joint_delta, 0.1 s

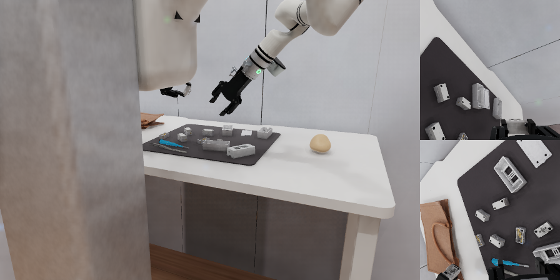R joints 40 95 66 72 87 -64 -140, 346 -23 134, 2 66 -75, -26 -72 -64, 50. L joints 0 -82 139 111 30 -11 -137, 349 101 181, 69 -57 -44, 10 -53 84, 36. Camera -517 -386 295, 87 40 -28, 41 -91 0

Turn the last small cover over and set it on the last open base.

R476506448573394556528501 L438508559558423317495493
